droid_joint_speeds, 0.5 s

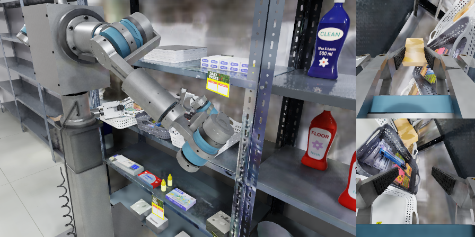R joints 116 -39 -126 -103 104 35 -123, 434 -129 181, 47 82 -32, 44 9 89, 79. L joints 46 78 48 -98 63 103 -60, 366 29 151, 90 -43 8, -15 -47 -87, 46. Camera -352 -954 551, 65 67 -37, 72 -69 1

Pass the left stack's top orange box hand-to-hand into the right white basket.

[0.00, 0.00, 0.00, 0.00, 0.00, 0.00, 0.00, 0.14, 0.03, -0.09, 0.17, -0.12, 0.19, -0.05, 0.16, 0.62]
